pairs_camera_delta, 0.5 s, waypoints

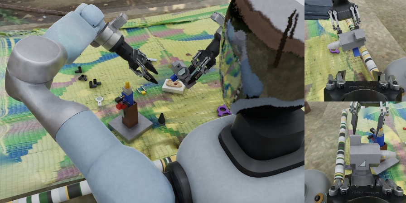R 128 -80 1040, -64 74 22, -27 -49 83, 43. L 13 -86 1014, 72 57 40, -2 59 -80, 62. Camera 883, 0 -75 -66

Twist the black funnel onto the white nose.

R: position x=+25 y=+14 z=+37 rotation rx=+8.2 ry=-6.0 rz=-10.9 grip=-43 | L: position x=+10 y=+32 z=+40 rotation rx=+17.4 ry=+8.3 rz=+27.8 grip=+1
